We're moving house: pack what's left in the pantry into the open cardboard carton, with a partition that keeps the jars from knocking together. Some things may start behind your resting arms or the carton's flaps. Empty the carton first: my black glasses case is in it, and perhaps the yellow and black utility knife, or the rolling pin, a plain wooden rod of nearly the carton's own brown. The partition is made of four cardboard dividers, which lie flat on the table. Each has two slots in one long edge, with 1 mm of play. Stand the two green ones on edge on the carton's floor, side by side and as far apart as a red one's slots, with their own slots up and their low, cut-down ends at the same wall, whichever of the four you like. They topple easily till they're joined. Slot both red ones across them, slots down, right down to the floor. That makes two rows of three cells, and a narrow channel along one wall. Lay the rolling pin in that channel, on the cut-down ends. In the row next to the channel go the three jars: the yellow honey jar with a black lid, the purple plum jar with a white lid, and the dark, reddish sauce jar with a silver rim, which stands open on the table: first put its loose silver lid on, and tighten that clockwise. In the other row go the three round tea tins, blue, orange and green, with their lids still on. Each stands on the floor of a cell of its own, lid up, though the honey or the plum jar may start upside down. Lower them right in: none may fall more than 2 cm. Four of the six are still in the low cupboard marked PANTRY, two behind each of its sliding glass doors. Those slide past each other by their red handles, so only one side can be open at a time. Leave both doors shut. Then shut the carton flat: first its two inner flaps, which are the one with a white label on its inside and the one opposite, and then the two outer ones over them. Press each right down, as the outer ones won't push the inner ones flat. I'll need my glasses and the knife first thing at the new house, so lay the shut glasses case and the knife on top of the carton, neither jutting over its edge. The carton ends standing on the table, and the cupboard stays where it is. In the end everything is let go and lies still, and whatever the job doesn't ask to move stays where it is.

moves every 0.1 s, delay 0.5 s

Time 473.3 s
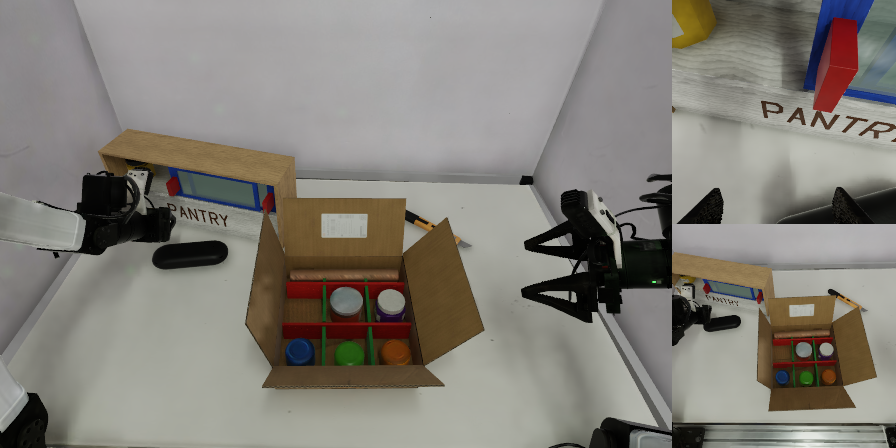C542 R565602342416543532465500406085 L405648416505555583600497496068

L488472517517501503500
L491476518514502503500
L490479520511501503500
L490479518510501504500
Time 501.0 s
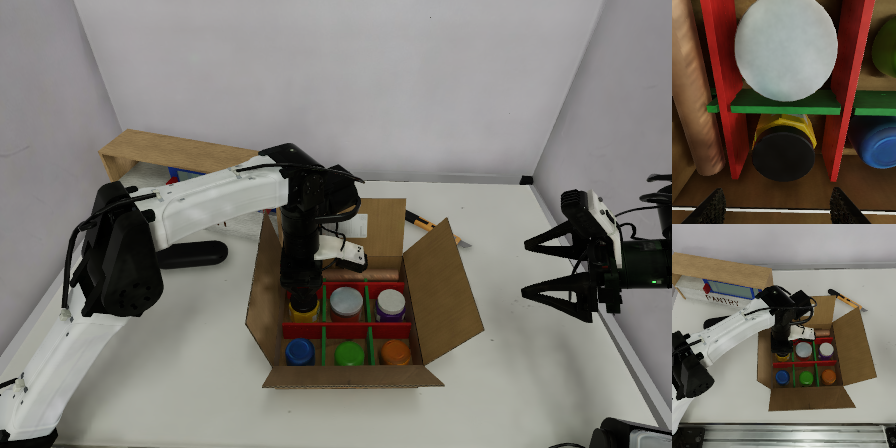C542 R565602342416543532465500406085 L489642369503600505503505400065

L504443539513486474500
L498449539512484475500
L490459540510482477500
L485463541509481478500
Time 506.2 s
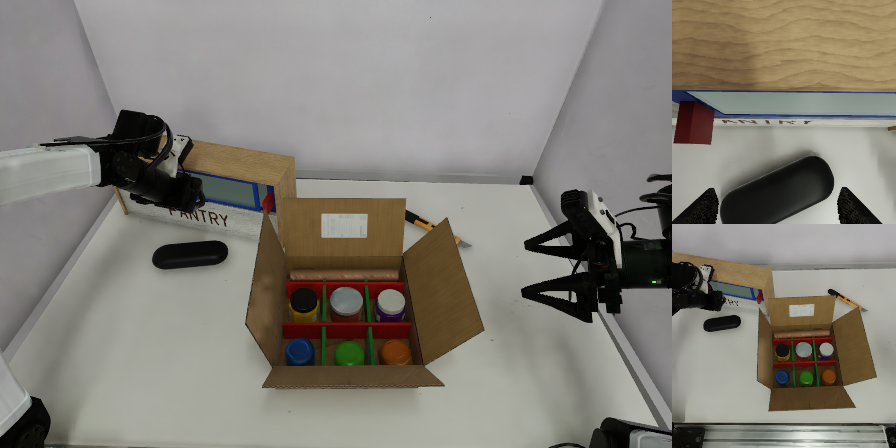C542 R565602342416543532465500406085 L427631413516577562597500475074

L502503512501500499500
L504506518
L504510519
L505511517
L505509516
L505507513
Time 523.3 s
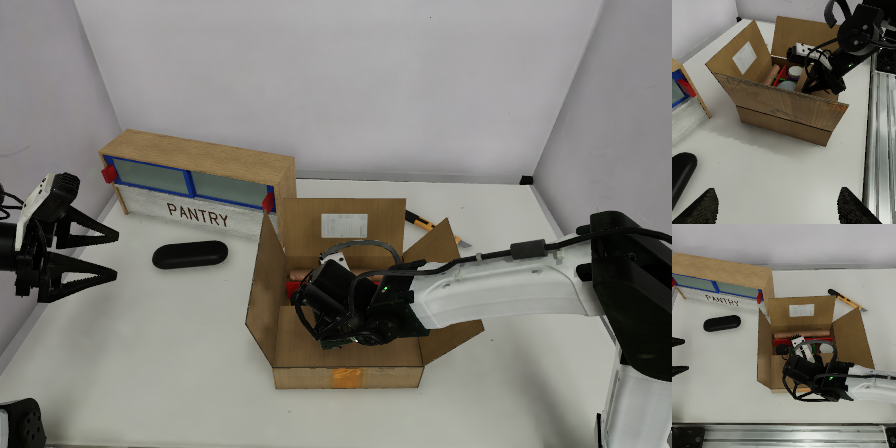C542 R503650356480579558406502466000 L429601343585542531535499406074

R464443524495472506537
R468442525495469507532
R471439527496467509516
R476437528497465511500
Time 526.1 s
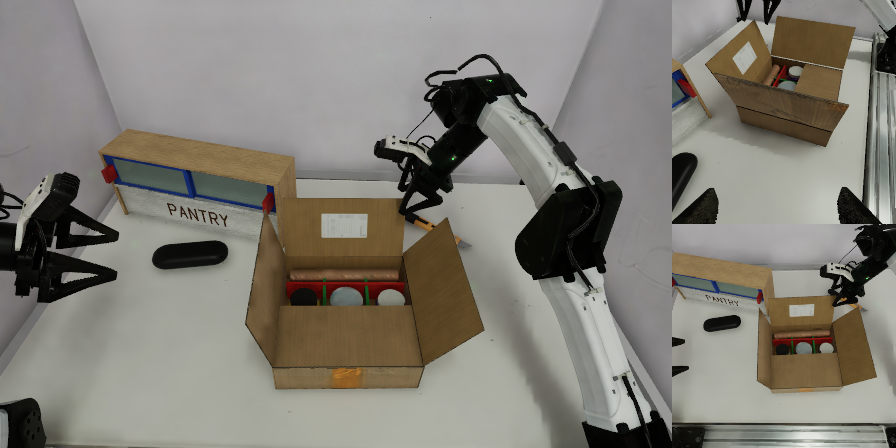C542 R533625404446584498490491401074 L429601343585542531535500406074

R479449504516497514500
R478447505516497514500
R478446507517497515500
R478446508517497515500
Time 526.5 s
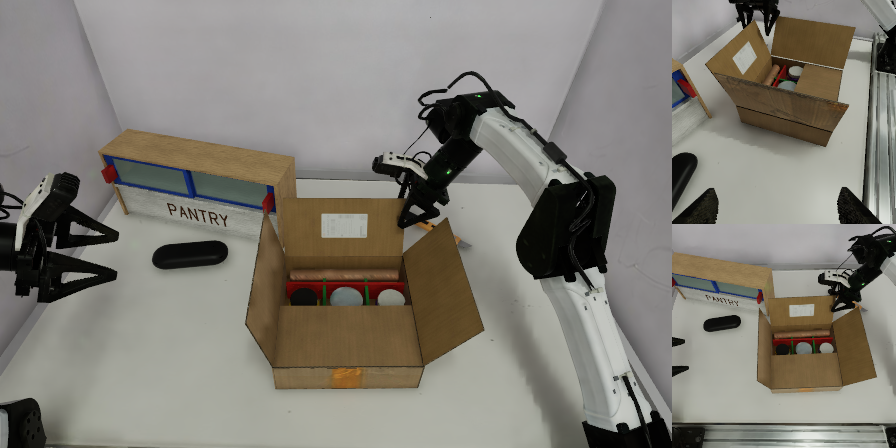C542 R534633404448585494490486401074 L429601343585542531535500406074

R478446508516497514500
R477444509517497515500
R478444509517497515500
R479449507515497514500
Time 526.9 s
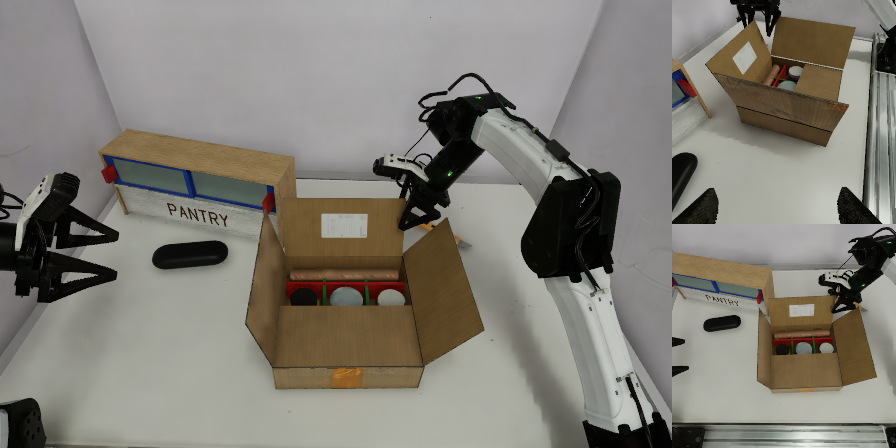C542 R534633403448585493490486402074 L429601343585542531535500406074

R483457505512497511500
R487470504509498508500
R490487502505498505500
R494501499
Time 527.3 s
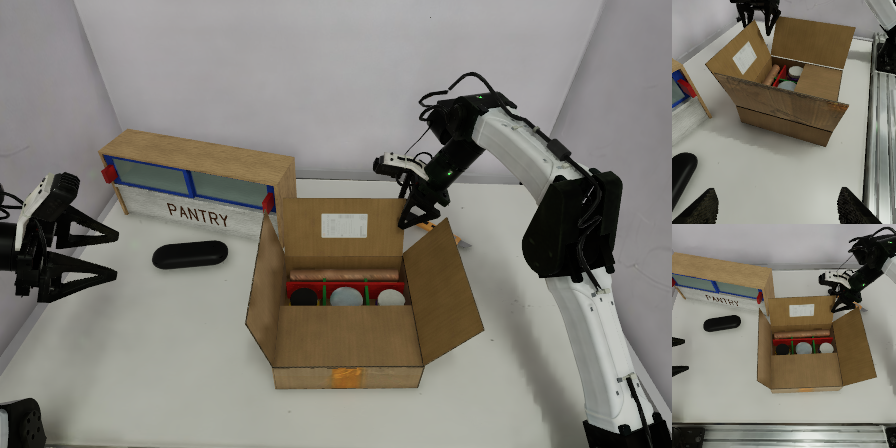C542 R533632404446584495490488401074 L429601343585542531535500406074

R496508498
R499511498497500498500
R501510499497500498500
R502509500497501498500
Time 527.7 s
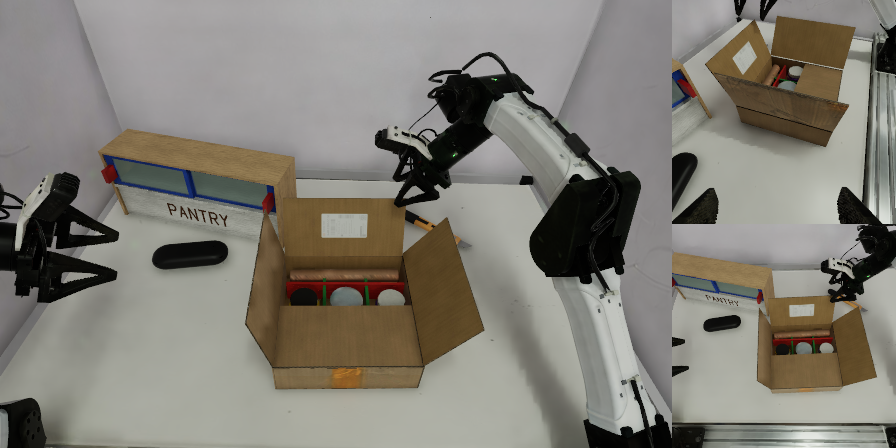C542 R530619406438578505492500400074 L429601343585542531535500406074

R502508500498501498500
R502508500498501498500
R502508500498501498500
R502505501
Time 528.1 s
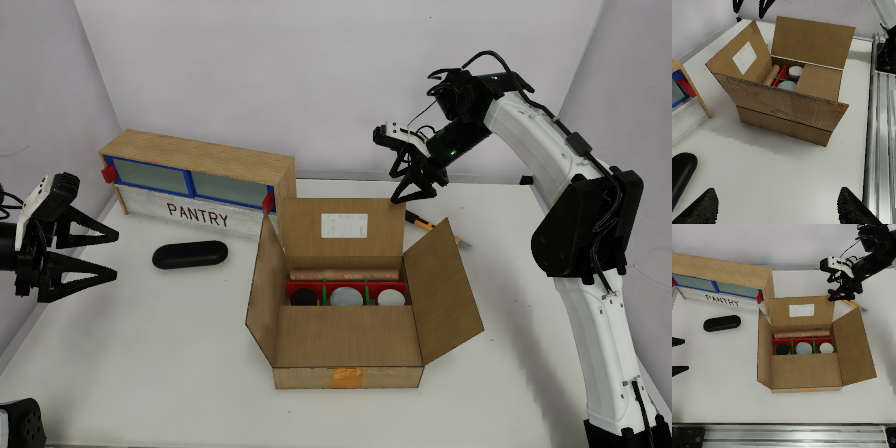C542 R528618406436577505494501400074 L429601343585542531535500406074

R501504501
R501504501
R501504501
R501503501
R501502501
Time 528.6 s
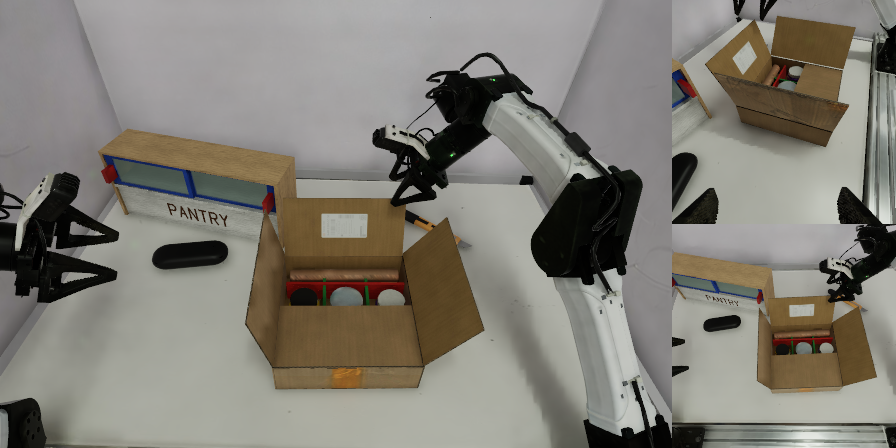C542 R528619406436577504494500400074 L429601343585542531535500406074

hold
hold
R494506504502501502500
R489510508504501504500
R484522505504501504500
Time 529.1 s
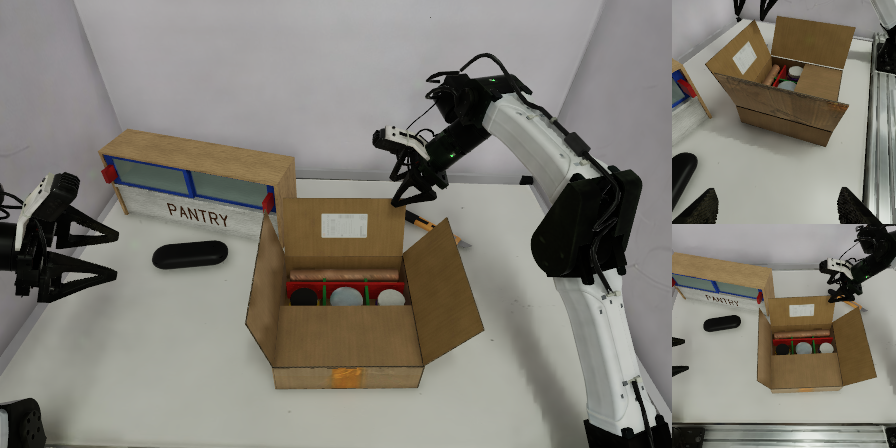C542 R529619406437578504493500400074 L429601343585542531535500406074

R481516502507501505500
R483501501509501505500
R490487491509501503500
R496479482507501500500
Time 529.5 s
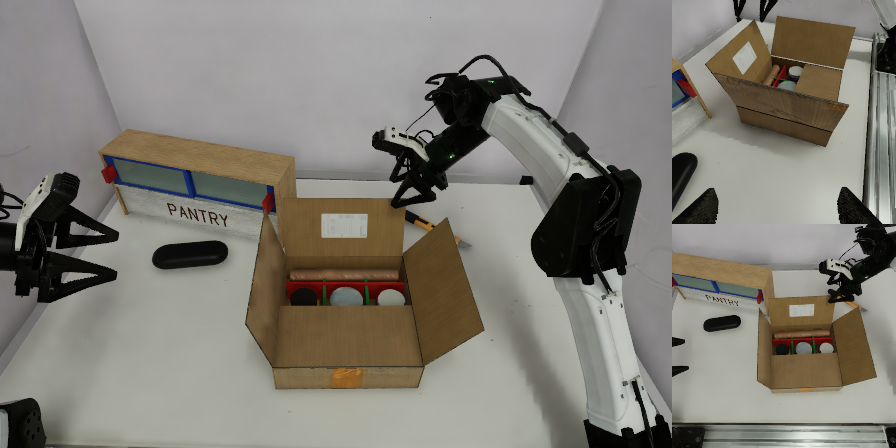C542 R529623406438578503492498400074 L429601343585542531535500406074

R502478478505502498500
R501475479504501494500
R501476483504501491500
R502479482502501487500
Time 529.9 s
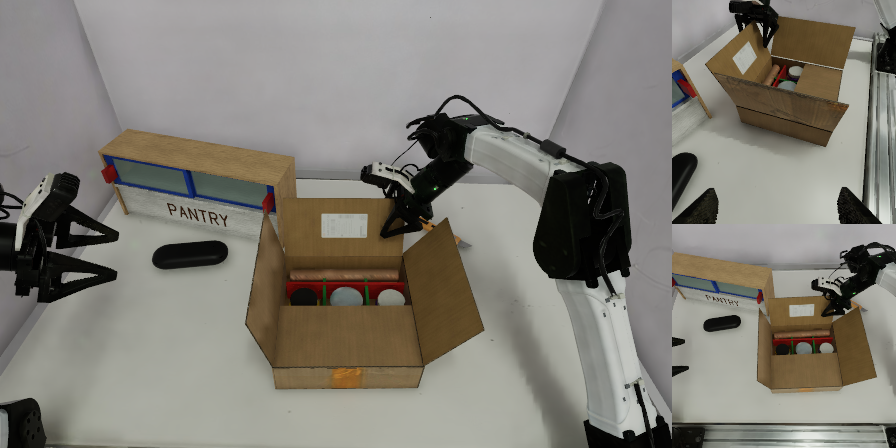C542 R524638403439579499492493401074 L429601343585542531535500406074

R503480478500501485500
R496476471500501483500
R490474466501501482500
R480476464503501485500
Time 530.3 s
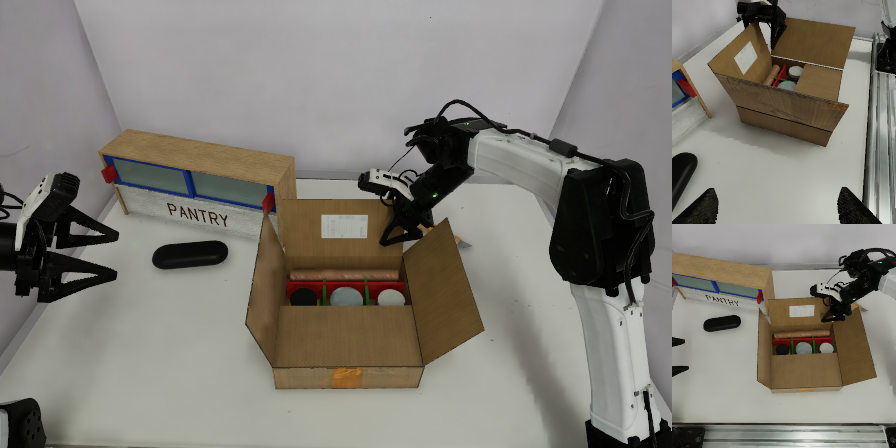C542 R525636396443582501490494401074 L429601343585542531535500406074

R474478465504501490500
R479480473504502494500
R483483475506503499500
R486488474506503503500
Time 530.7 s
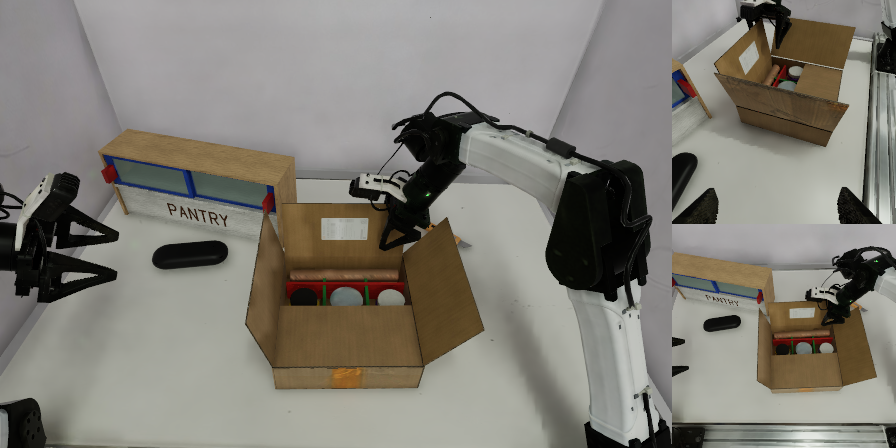C542 R524635391455589500489495401074 L429601343585542531535500406074

R490488478506502504500
R490494478507501506500
R491501481507501506500
R497503486506501505500
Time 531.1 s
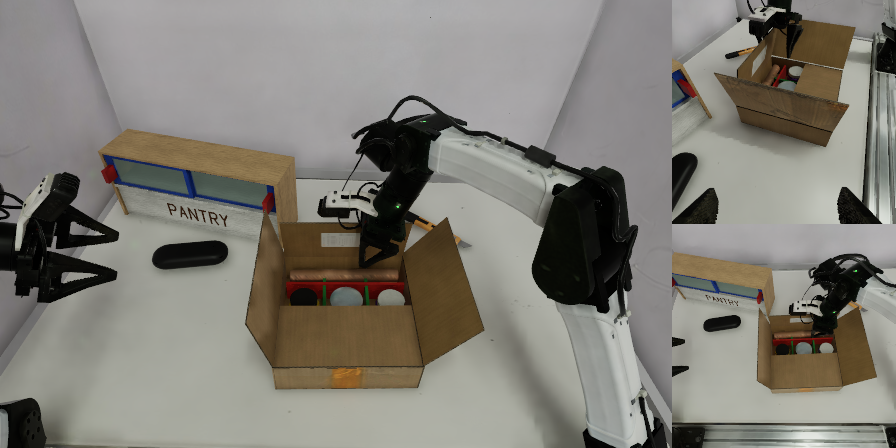C542 R513635379467594499492496400074 L429601343585542531535500406074

R496506489506501505500
R494506494507501506500
R496506495506501505500
R496504497506500504500
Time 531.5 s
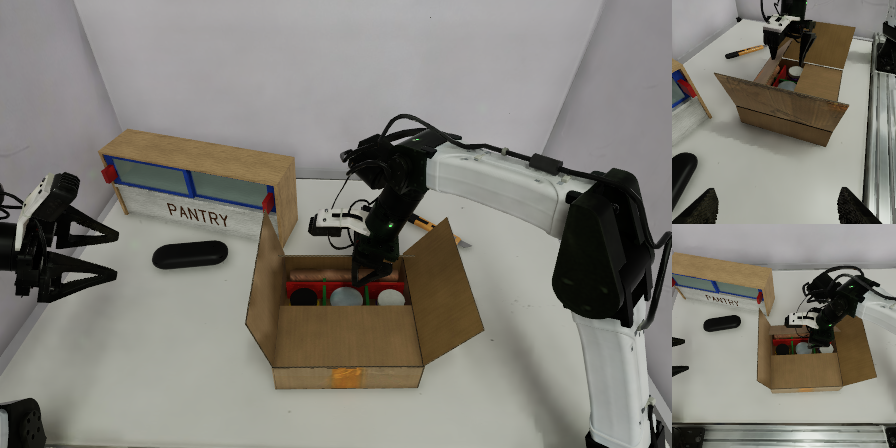C542 R512639369468595499491496400074 L429601343585542531535500406074

R495500500506500504500
R497500501505500504500
R498497501505500504500
R499497500504500503500
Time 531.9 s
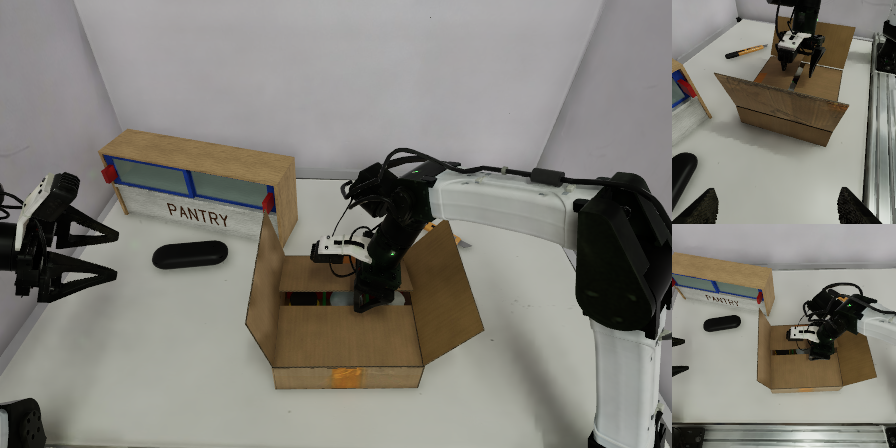C542 R513647363468595498491495400074 L429601343585542531535500406074

R500499499502500502500
R501501498501500500500
R502503497
R504506496499500499500
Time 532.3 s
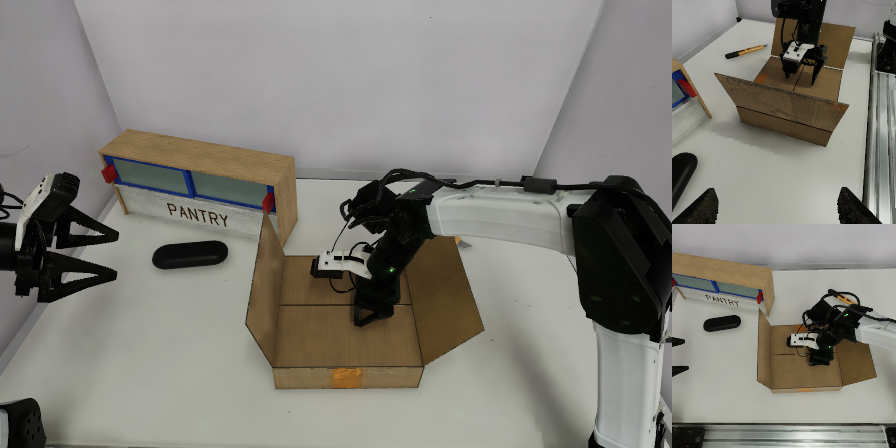C542 R513650362468595499491496400074 L429601343585542531535500406074

R504507495
R504507495
R504507495
R504507495498500498500
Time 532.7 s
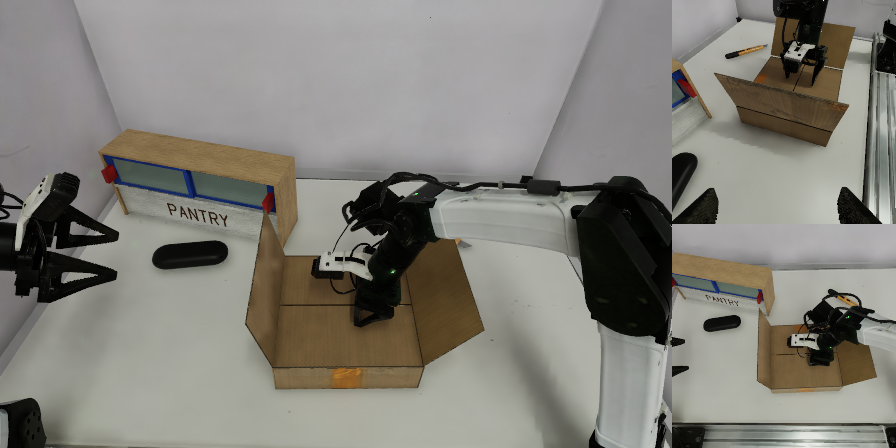C542 R513651362467594501491498400074 L429601343585542531535500406074

R504506495498500498500
R504506495498500497500
R504506495498500497500
R504506495498500497500
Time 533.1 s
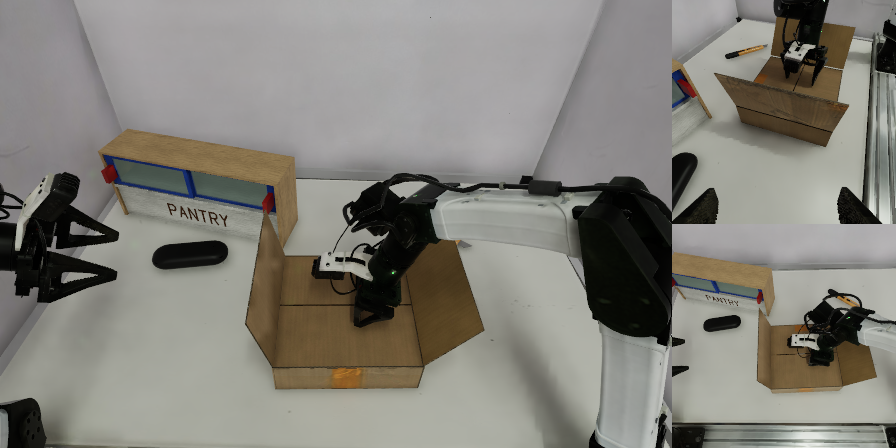C542 R513651362466594501491498400074 L429601343585542531535500406074

R504506495498500498500
R504506495498500498500
R504506495498500498500
R504506495498500497500
R504506495498500497500
R504506495497500497500
R505497494497500497500
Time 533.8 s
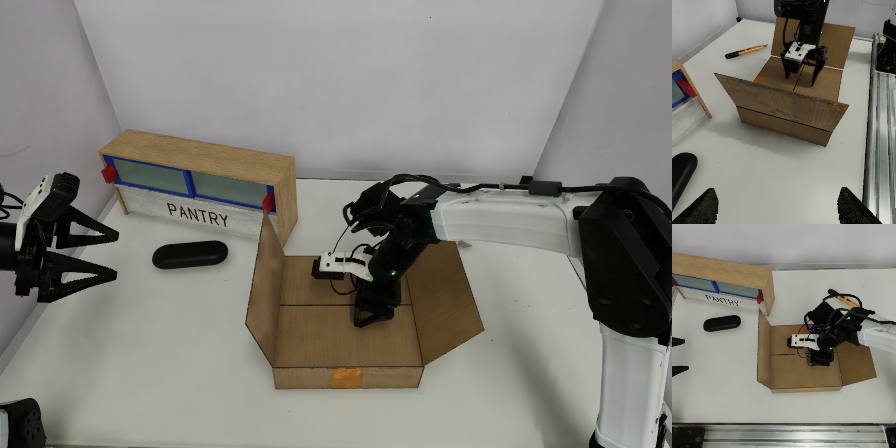C542 R513651362466594502491499400074 L429601343585542531535500406074

R506489493497499497500
R504479494497499498500
R502469495499499499500
R502460505502498503500
R501452516506498508500
R505446527509499512460
R511440533512499514460
R518435540515499516460
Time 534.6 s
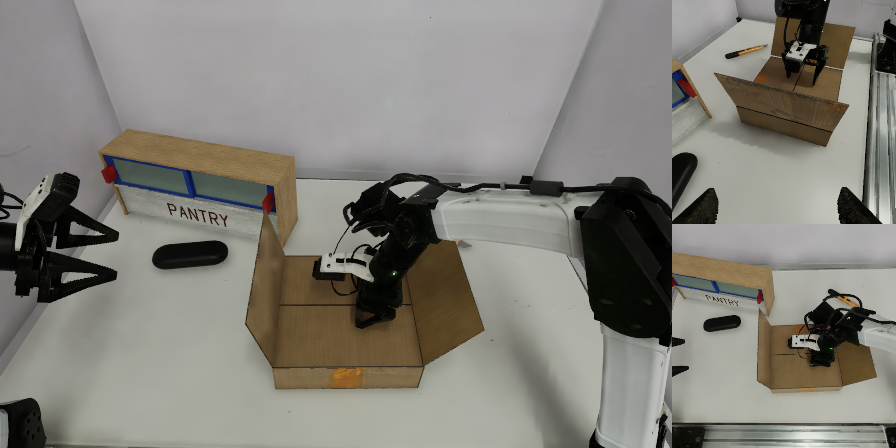C542 R514650360468595500491497400074 L429601343585542531535500406074

R521432541516498516464
R525430542518497517470
R529430542520497516490
R537430540522497516500
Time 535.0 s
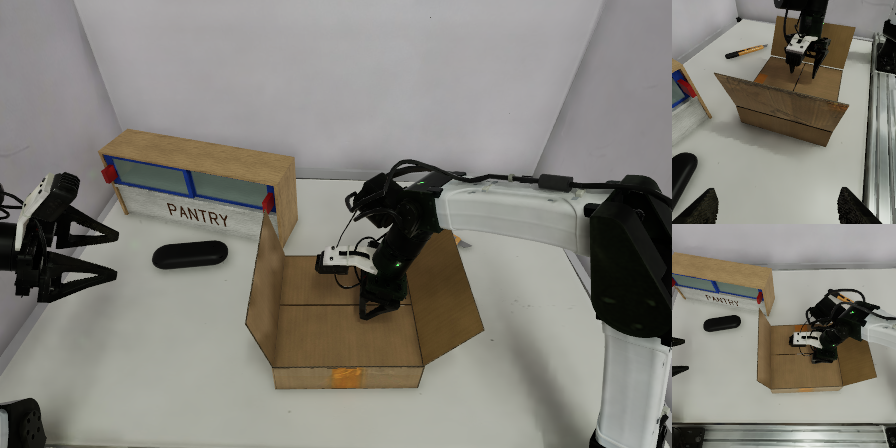C542 R515645362468595499491496400048 L429601343585542531535500406074

R541428539524497515500
R527439528521496512500
R524446523520495510500
R523451520520494508500
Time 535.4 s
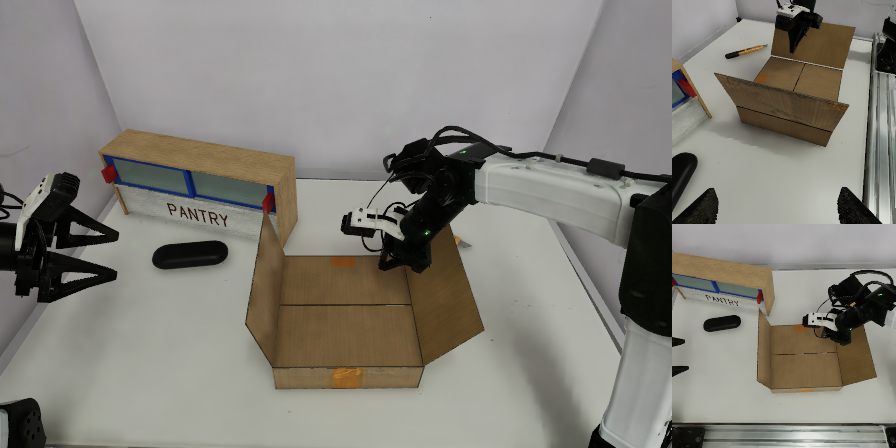C542 R525633374458590511487505401000 L429601343585542531535500406074

R528450521520495508500
R539451521521497508500
R542454517521497507500
R540458513520496506500
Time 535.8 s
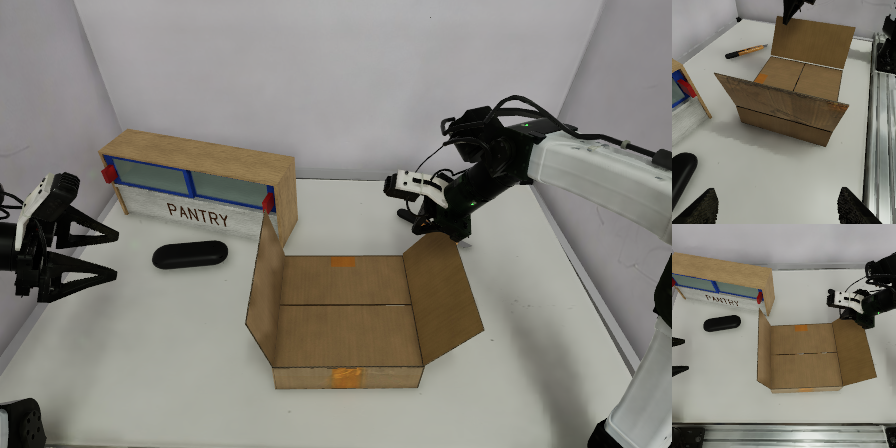C542 R538622383451584523483516403000 L429601343585542531535500406074

R539474504515495505500
R537487499510494504500
R535496494507494504500
R524504487502493506500
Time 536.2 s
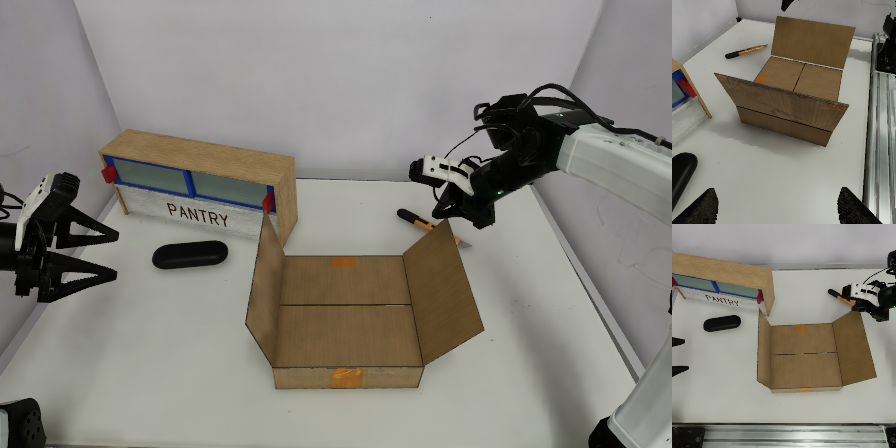C542 R549615388448580531481525405000 L429601343585542531535500406074

R514511479498492509500
R505511476496492510500
R497511473494491513500
R491509473492492515500
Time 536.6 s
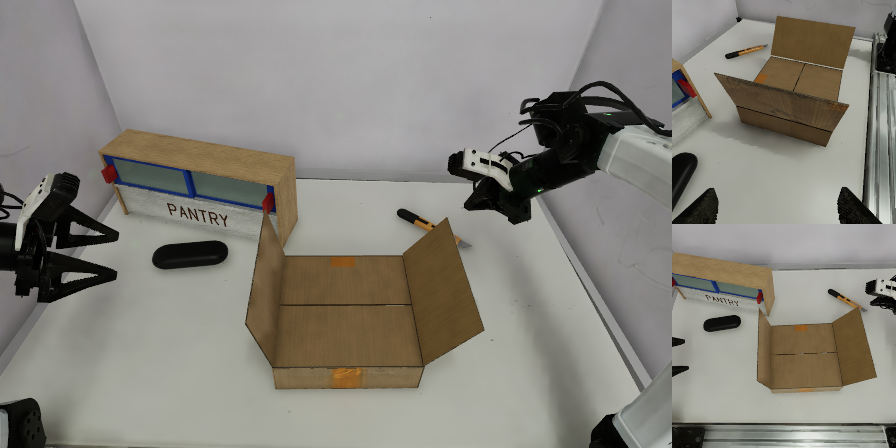C542 R562616389446577535480529406000 L429601343585542531535500406074

R486508472492491517500
R483507474491492517500
R487500483495494514500
R488500488497495513500
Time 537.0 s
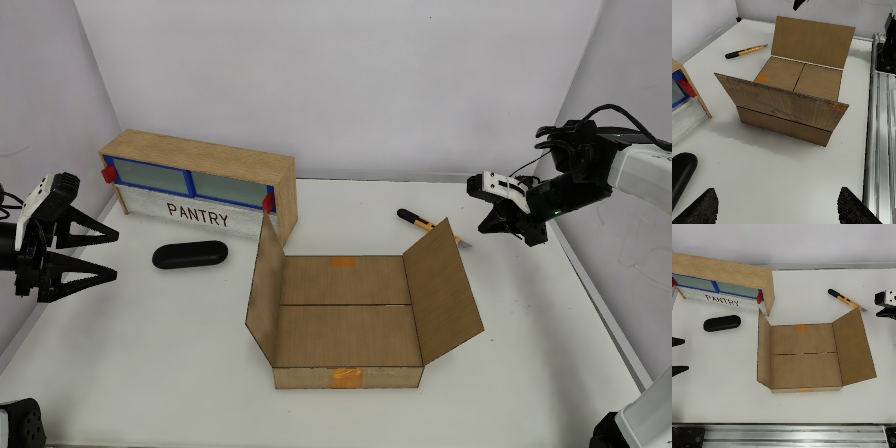C542 R566624383442577526482519404000 L429601343585542531535500406074

R489500491498496512500
R490500492499496511500
R493500498501497508500
R496498502504497506500
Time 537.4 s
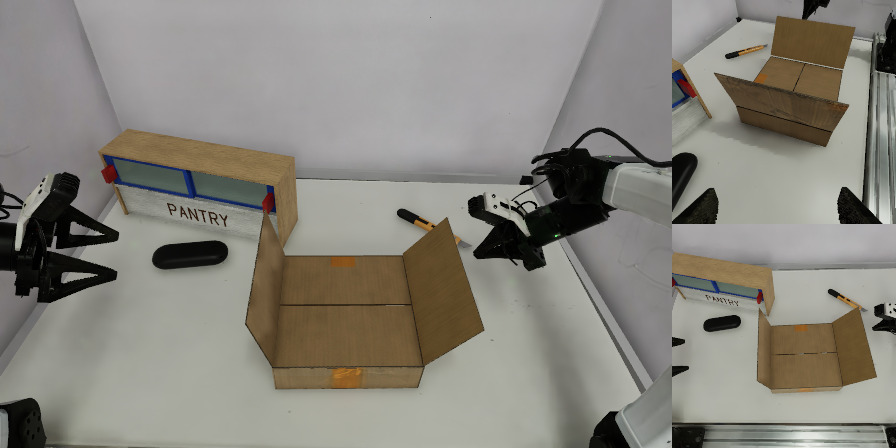C542 R563632374431572512486503401000 L429601343585542531535500406074

R497498504505498505500
R498498504505498505500
R498498505505498505500
R498498505504498504500
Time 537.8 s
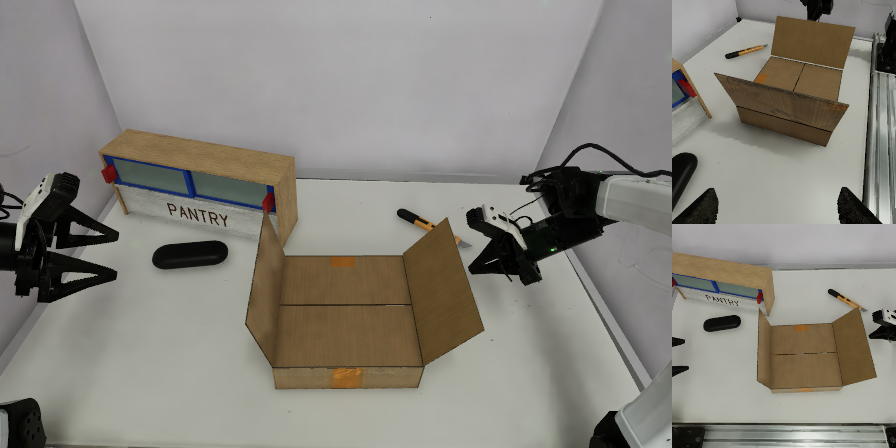C542 R561635369427568506487495401000 L429601343585542531535500406074

R498498505504498504500
R499495505505498504500
R499493505505498504500
R498491506505498504500
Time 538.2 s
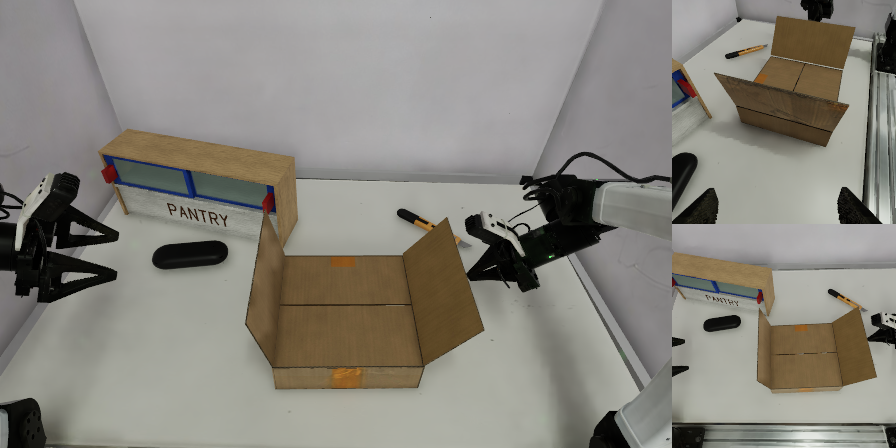C542 R561638369427568505488494401000 L429601343585542531535500406074

R498490506505499504500
R498490506505499504500
R498490506505499504500
R499490505505499504500
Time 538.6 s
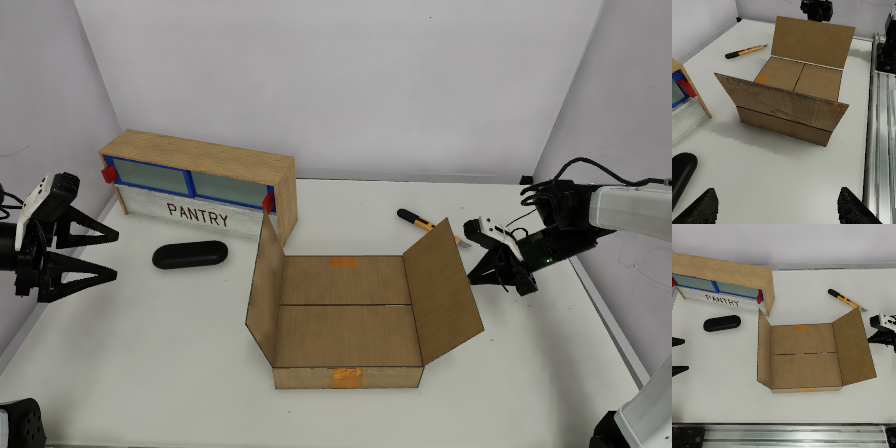C542 R561640369427568505488494401000 L429601343585542531535500406074

R499491504504499503500
R499493503503499502500
R500494503
R501495503
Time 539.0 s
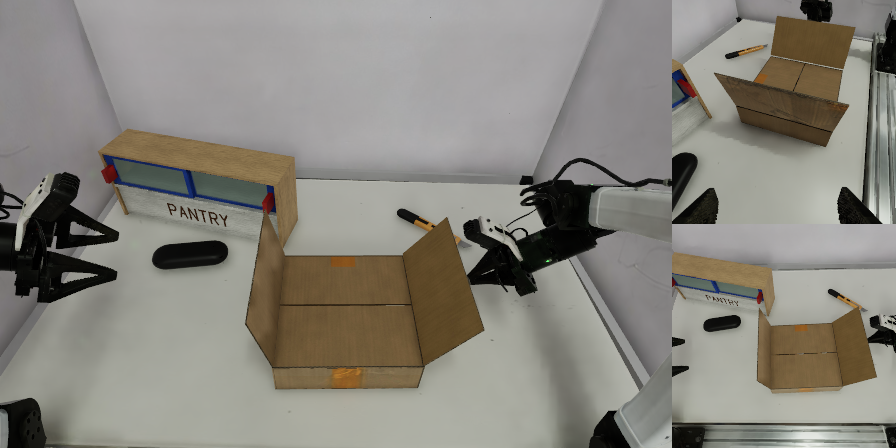C542 R560640369426567505488495401000 L429601343585542531535500406074

R502496503
R502496503
R501497502
R500498501
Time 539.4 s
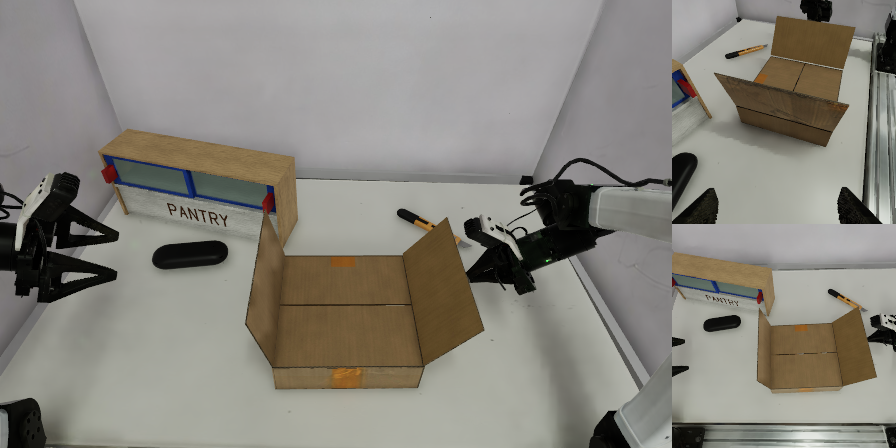C542 R560639369424565505490496401000 L429601343585542531535500406074

hold
hold
R492493500498503498500
R484486501496505497500
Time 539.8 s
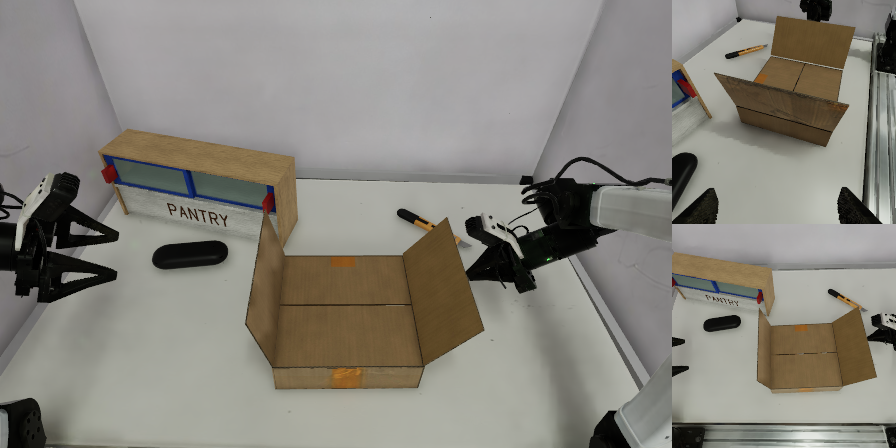C542 R560638370424565506490497401000 L429601343585542531535500406074

R473479501495506492500
R464476501496506486500
R461480503497506484500
R462486503497507484500
R472495504496508487500
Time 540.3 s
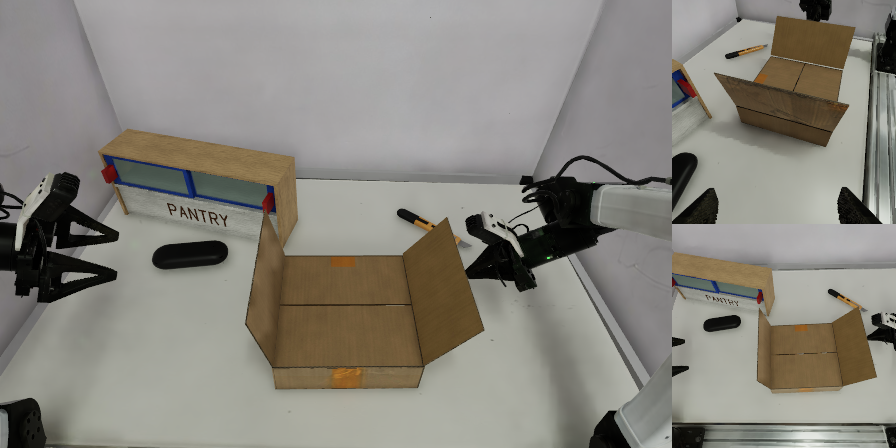C542 R559637370424565507489497401000 L429601343585542531535500406074

R471501505497507490500
R468506506498506493500
R467510507498505495500
R463515510500504497500
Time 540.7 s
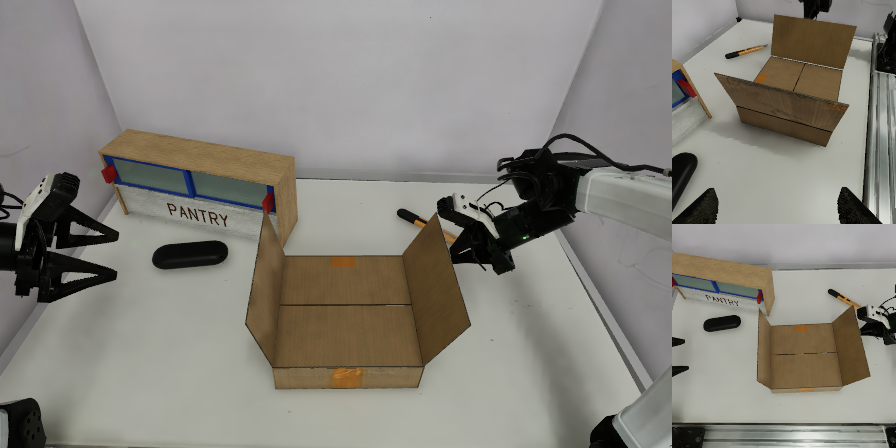C542 R545627370430571507490500400000 L429601343585542531535500406074

R461519512502505498500
R466518513503505499500
R465524512503504499500
R467531512503504499500
